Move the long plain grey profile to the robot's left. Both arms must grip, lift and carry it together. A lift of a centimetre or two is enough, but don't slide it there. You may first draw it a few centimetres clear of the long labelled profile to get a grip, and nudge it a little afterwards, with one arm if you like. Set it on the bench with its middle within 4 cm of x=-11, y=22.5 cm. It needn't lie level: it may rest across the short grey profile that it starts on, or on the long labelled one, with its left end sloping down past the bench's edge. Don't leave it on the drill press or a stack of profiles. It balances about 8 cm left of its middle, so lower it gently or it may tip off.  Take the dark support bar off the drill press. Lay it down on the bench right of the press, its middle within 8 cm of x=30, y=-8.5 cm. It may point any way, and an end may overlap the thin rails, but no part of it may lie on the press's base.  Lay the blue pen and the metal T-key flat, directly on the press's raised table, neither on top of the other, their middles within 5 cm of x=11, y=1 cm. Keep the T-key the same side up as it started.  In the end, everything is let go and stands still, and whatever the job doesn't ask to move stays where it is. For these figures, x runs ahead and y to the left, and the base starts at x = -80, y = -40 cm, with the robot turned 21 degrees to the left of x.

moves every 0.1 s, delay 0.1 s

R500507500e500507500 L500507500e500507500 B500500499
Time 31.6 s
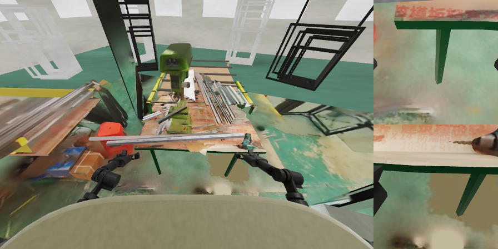C544 R599688380498565576600499503079e605636244 L398691378501567575600499500079e393637243 E500545

R500514501e500514501 L498515499e500514499
R500518501e500518501 L498519499e500518499
R500518501e500518501 L499519499e500518499
R500518501e500518501 L499520499e500518499
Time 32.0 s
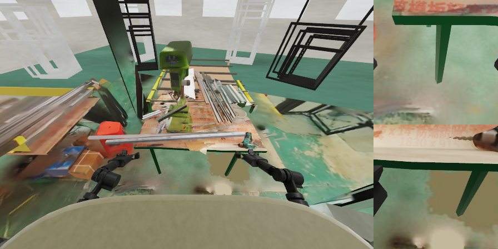C544 R599693376499565576600499502079e604640240 L397696375501566575600499500079e392640240 E500545

R499518501e500518501 L499519499e500518499
R500518501e500518501 L498519499e500518499
R500517501e500518501 L498519499e499518499
R500511501e500512501 L499513499e500512499
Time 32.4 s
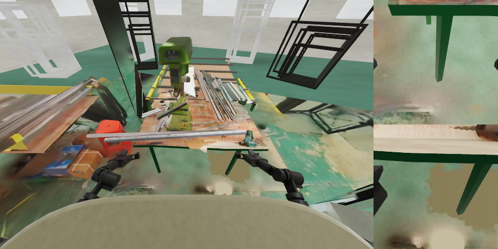C544 R601694374499565576600499502079e605641238 L399698374501567575600499500079e393641238 E500545

R500506501e500506501 L499507499e500506499
R500503501e501504501 L499504499e500504499
R500503501e501505501 L499504499e500505499
R499503501e500506501 L499504499e499506500
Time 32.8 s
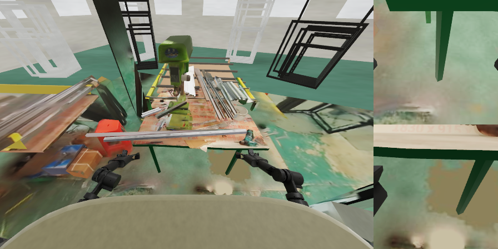C543 R603692377499565576600499503079e608638240 L401695375501567575600499500079e396639240 E500545

R499503501e500505501 L498505499e499505499
R500502501e500503501 L498504499e500503499
R500503501e501504501 L499504499e500504499
R500503501e501505501 L499504499e500505500
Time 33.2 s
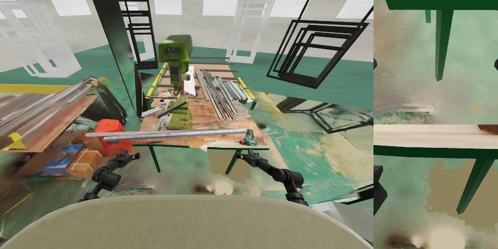C544 R605693377498565576600499503079e610640241 L403696375500567575600499500079e399640239 E500545

R500502501e500506501 L499503499e500506500
R500503501e500505501 L499504499e500505500
R500503501e500504501 L498504499e500504500
R499502501e500505501 L498504499e499505500
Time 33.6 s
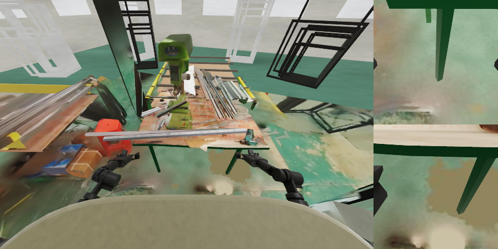C544 R605693377498565576600499503079e610640241 L403696375500567575600499501079e399640239 E500545

R500502501e501506501 L499504499e499506500
R500503501e501504501 L499505499e500505500
R500503501e500503501 L499504499e500504500
R500503501e500504501 L499504499e500504500
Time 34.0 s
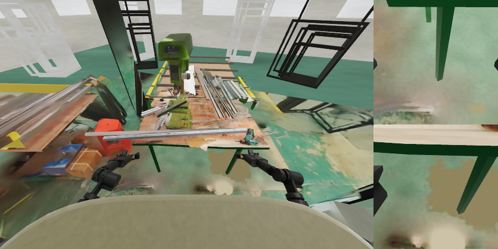C544 R603693376499565576600499502079e607640239 L401696376501567575600499499079e395641240 E500545

R500503501e500505501 L498504499e500505500
R499502501e501506501 L499503499e500506500
R500502501e501504501 L499503499e500504500
Re500502501 L499502499e500502500
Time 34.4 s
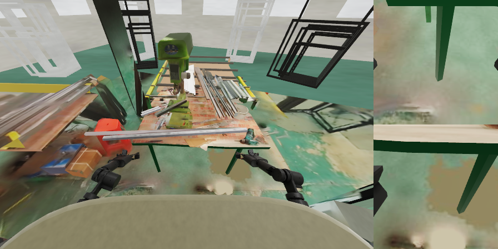C544 R603693375499565576600499502079e607640239 L401696376501566575600499499079e395640240 E500545

Re500502501 L499502499e500502500
Re500502501 L499502499e499502500
Re500502501 Le499502500
hold
hold
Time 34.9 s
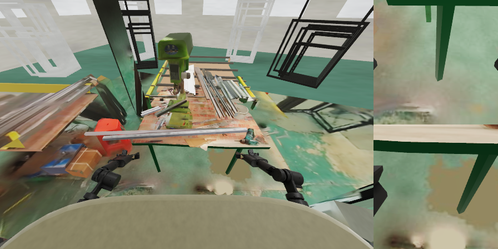C544 R603693375499565576600499502079e608640239 L401696376501567575600499500079e392640240 E500545

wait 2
R489493498501495501488 L505499496501506499481
R478486497501490501488 L511498491501511499481
R467478496502485502490 L516498485501516499486
R460472494503482502500 L520497482502521498500
R455468493503479503500 L522497478502524497505
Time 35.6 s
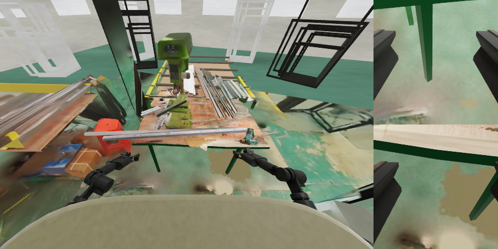C544 R589685373482563576598502522064e617638240 L408694371520564574597497476057e376635238 E500545

R452467492503478503500 L523496477502525497500
R452465493503478503500 L523496476502525498500
R451465493503477503500 L523496476502525498500
R452464493504477503500 L522495478502525498500
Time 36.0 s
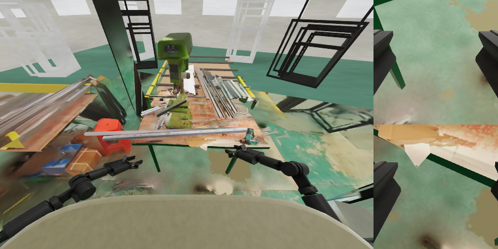C544 R571672371458559569587504550064e628634245 L418693361546561565584495446058e351621244 E500545

R452465493503478503500 L521495479502525498500
R451465493503478503500 L519494480503525498500
R451464493503478504500 L516492480503526498500e496465545
R451464493503478504500 L527493469505534498500e507492525
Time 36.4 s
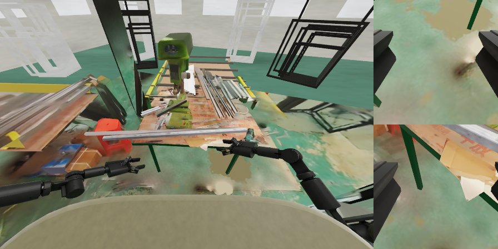C544 R550657367435553554565503576064e633628258 L426691355565557550564494423058e336598268 E500545

R451463493503478503500 L534497458503538499500e513501524
R453465493503479503500 L534502451502540500500e519506527
R455466493503480503500 L529501459502535500500
R464473495502484503500 L524496475503527498500
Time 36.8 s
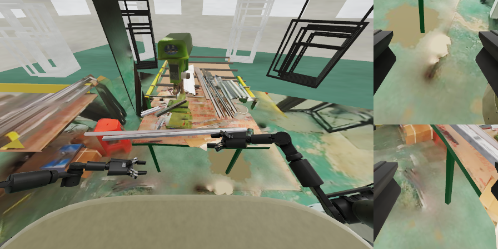C544 R528641364417548529534501594064e626623276 L438689340584553514518497402058e342598279 E500545

R472478496502487502500 L522494481503523497500
R485489498501493501500 L518496484502518498500
R495496500 L515497488502514499500
L508498494501508499500
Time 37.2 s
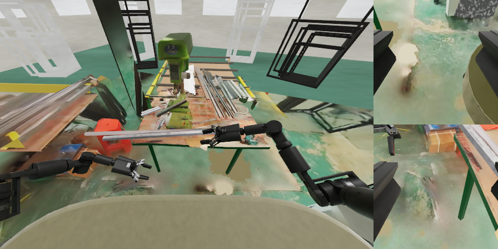C544 R520635363413545520523500597064e621620284 L445687334586550494493500400058e350600287 E500545

L503499498e504506500
Le500505496
hold
B505502499
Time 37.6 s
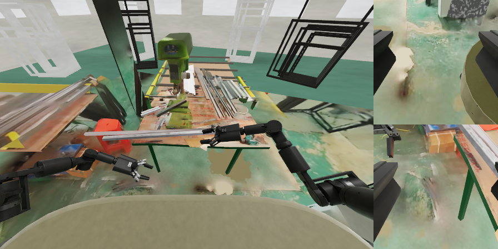C544 R520635363413545520523500597064e620620285 L446686333586550490488501401058e352601288 E500545

B510503499
B514504498
B518505498
B519505498
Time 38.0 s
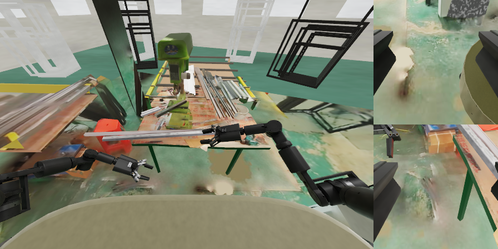C544 R520636362413545521523500597064e620621283 L446688332586550490488501401058e352603288 E500545

B519505498
B519505498
B519505498
B519506498
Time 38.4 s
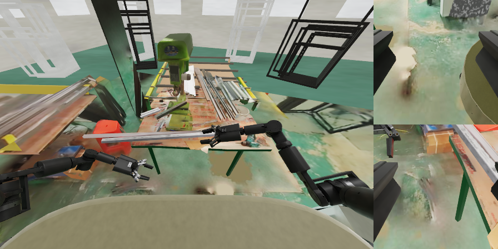C544 R522633363413545520522500597064e622618285 L448685333586550490488501401058e354600288 E500545

B519506498
B519506498
B519505498
B519505498
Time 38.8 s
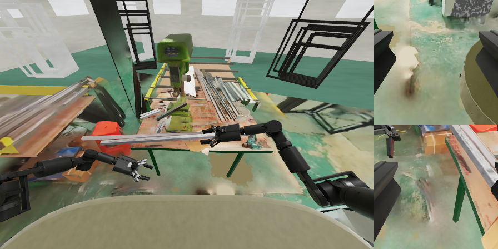C544 R520636363413545520522500598064e620621285 L446688333586550490488501401058e352603287 E500545

B518505498
B518505498
B518506498
B519506498
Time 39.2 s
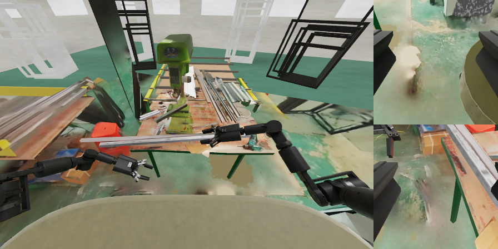C544 R520634365413545519521500598064e622619288 L447686334586550491489501401058e354601288 E500545

B519506498
B519505498
B519505498
B519505498
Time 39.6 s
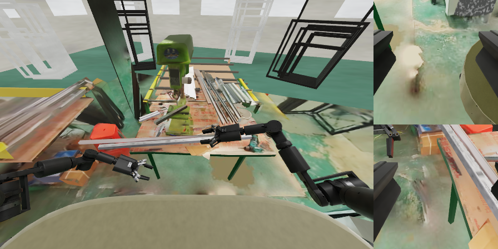C544 R520633365413545520522500598064e621618287 L447685334586550491489501401058e353600289 E500545

B519505498
B519505499
B519505498
B519506498
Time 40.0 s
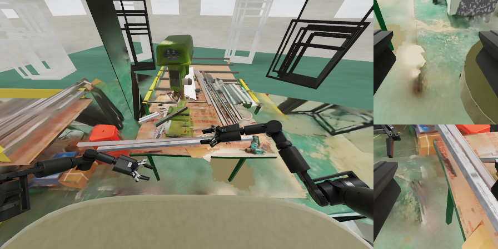C544 R521631367413545521523500597064e621616288 L447683337586550490488501401058e353598292 E500545

B519506498
B519506498
B519505498
B519505498
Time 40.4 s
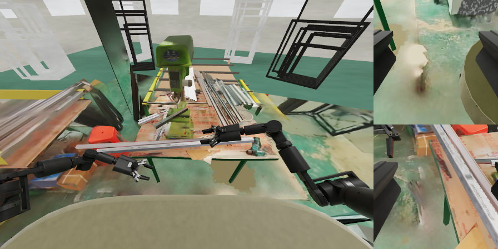C545 R521634365413545520522500597064e622619287 L447686335586550490488501401058e354601290 E500545

B518505498
B518505498
B518506498
B519506498
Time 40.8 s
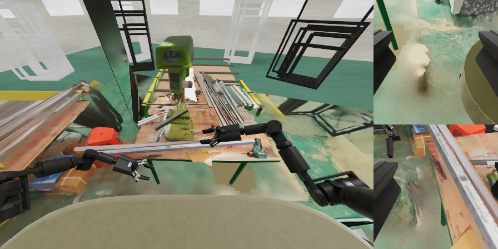C544 R522633370413545521523500597064e622618291 L448685340586550490488501401058e354600295 E500545

B519506498
B519505498
B519505498
B519505498
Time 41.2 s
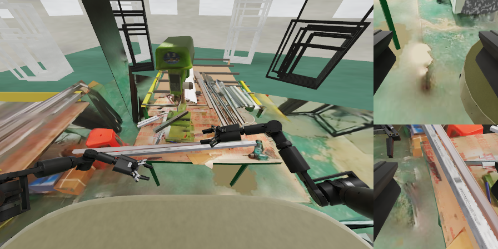C544 R520633364413545520522500597064e621618285 L446685333586550490488501401058e352600288 E500545

B519505498
B519506498
B519506498
B519506498
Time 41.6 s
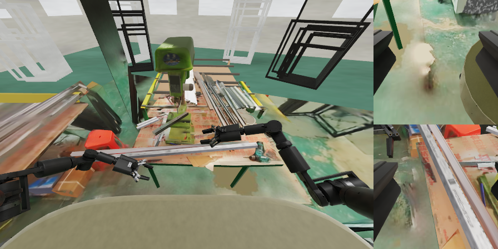C544 R520636363413545521523500597064e620621284 L446687333586550490488501401058e352603288 E500545

B519505498
B519505498
B519505498
B518505498
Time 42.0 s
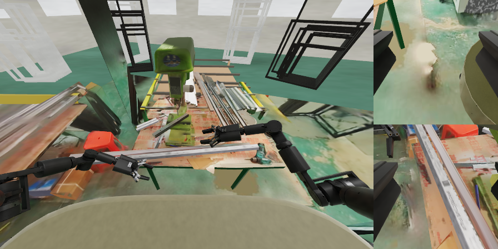C544 R519633363413545521523500597064e619618284 L445685333586550490488501401058e351600288 E500545

B518506498
B518506498
B519506498
B519505498
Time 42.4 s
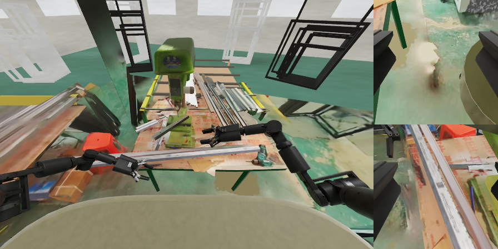C544 R522634364413545520523500597064e622619286 L448686334586550490488501401058e354601290 E500545

B519505498
B519505498
B519505498
B519506498
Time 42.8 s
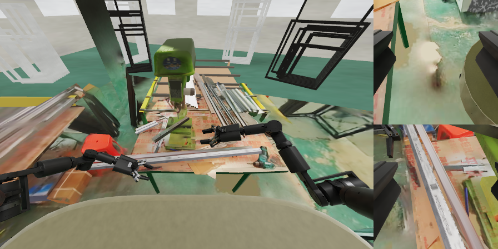C544 R518634363413545521523500597064e619619285 L445686334586550490488501401058e350601289 E500545

B519506498
B519506498
B519505498
B519505498
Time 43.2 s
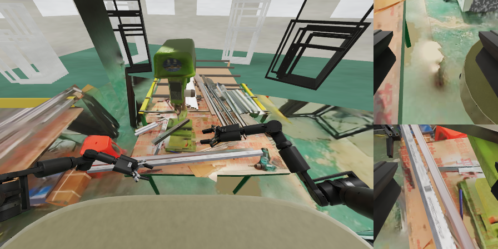C544 R521635363413545520522500598064e622620285 L448687332586550490488501401058e354602287 E500545

B519505498
B519505498
B518506498
B518506498
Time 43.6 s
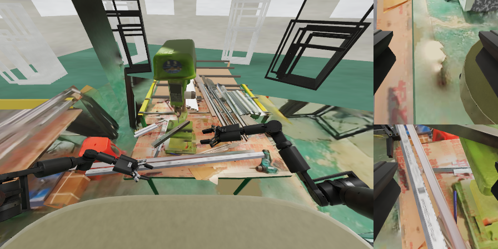C544 R520634363413545520523500597064e620620284 L446686333586550490488501401058e352601288 E500545

B518506498
B519505498
B519505498
B519505498
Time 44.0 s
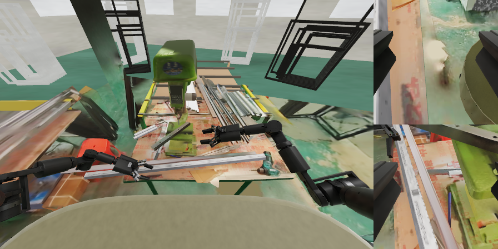C544 R523637361413545520522500598064e624622283 L449689331586550490488501401058e355604285 E500545

B519505498
B519506498
B519506498
B519506498
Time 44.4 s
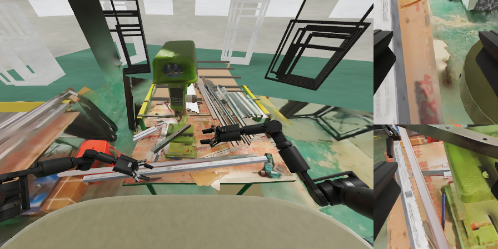C544 R519632361413545520522500598064e620618283 L446684331586550490489501401058e352599285 E500545

B519505498
B519505498
B519505498
B519505498
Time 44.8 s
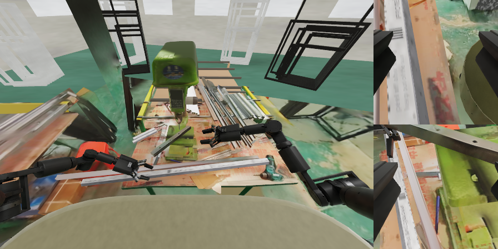C544 R520634362413545521523500597064e620619283 L446686333586550490488501401058e352601288 E500545

B518506498
B518506498
B518506498
B519505498
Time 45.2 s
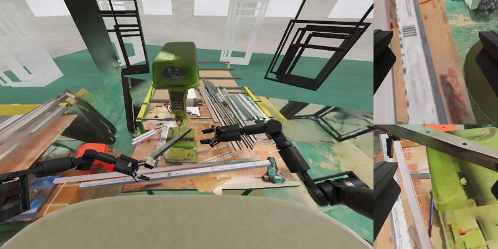C544 R520633365413545520522500597064e621618286 L447685334586550490488501401058e353600289 E500545

B519505498
B519505498
B519506499
B519506498
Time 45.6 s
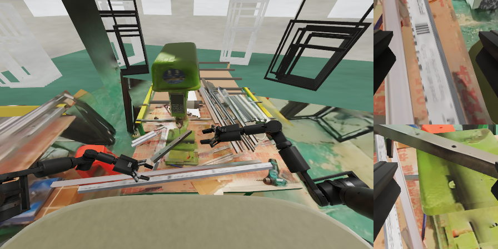C544 R519633364413545519521500598064e620618287 L445685333586550491489501401058e352600287 E500545

B519506498
B519505498
B519505498
B519505498
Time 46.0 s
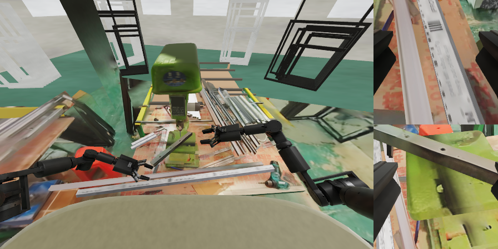C544 R521633360413545521523500597064e621618280 L447685330586550489487501401058e353600286 E500545

B519505498
B518506498
B518506498
B518506498
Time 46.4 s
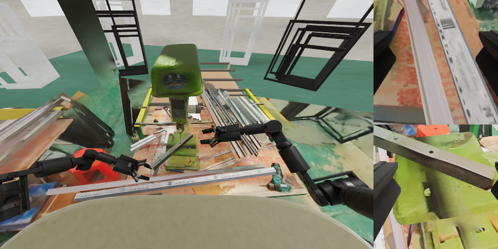C544 R519635364413545520523500597064e620620286 L446687334586550490488501401058e352602289 E500545

B519505498
B519505498
B519505498
B519505498
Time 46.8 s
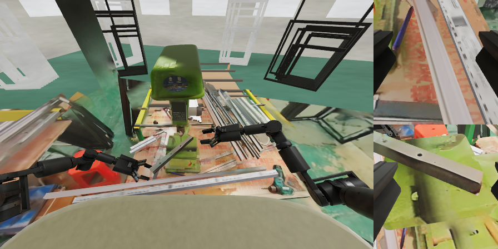C544 R518636365413545520523500597064e618621286 L444687334586550490488501401058e350603289 E500545

B519506498
B519506498
B519506498
B519506498
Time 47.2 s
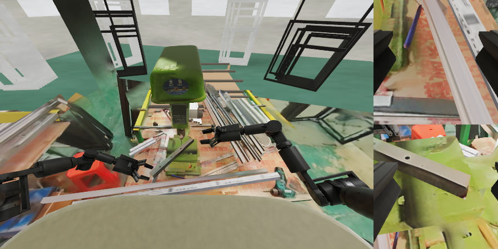C544 R521634363413545520522500597064e622620284 L447686332586550490488501401058e354601287 E500545

B519505498
B519505498
B514504499
B509503499
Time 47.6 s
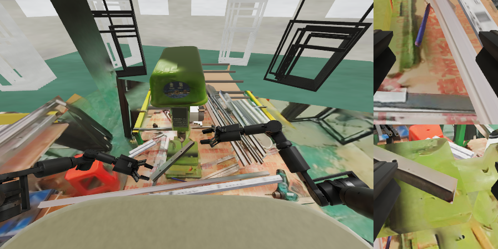C544 R518634363413545521523500597064e619619284 L444686333586550490488501401058e351601288 E500545

hold
hold
hold
hold
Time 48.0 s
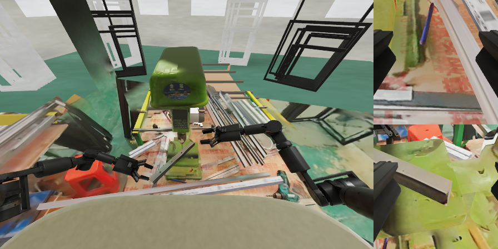C544 R519634362413545520523500597064e619619284 L445686332586550490488501401058e351601287 E500545

hold
R496503497500496498513 L506506501500501502482
R492506495500493496513 L513512502500502503482
R487507493500489494511 L522517504501503504486
R484509491500485492500 L527521504501504505500e528516509
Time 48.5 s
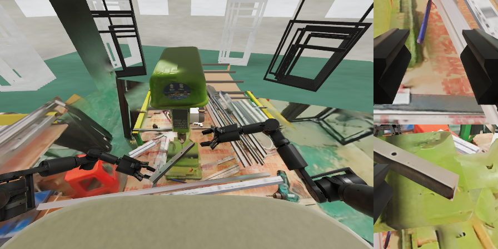C544 R516638360414550512513499599076e615615289 L450691332584553488485500401036e357603290 E500545

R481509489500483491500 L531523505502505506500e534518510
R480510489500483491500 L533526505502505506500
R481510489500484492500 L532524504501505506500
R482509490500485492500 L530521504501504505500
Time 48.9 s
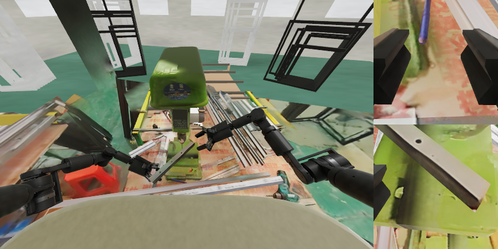C544 R509643355421561491488499599076e605605300 L462701334577561483479500402038e371608295 E500545

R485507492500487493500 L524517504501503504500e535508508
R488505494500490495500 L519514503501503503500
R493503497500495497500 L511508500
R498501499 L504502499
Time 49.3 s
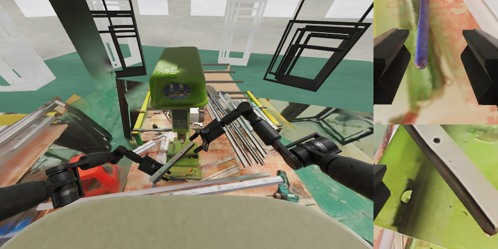C544 R503645352428566480474500597076e596597306 L471707335574564481475500403038e383610299 E500545

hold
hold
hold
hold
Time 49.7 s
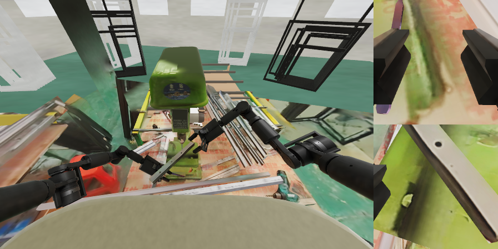C544 R503645352428567480474500596076e595596307 L471707335574564481475500403038e384610299 E500545

hold
L506499503500496502500
L513499506500492503500
L516499508501490503500
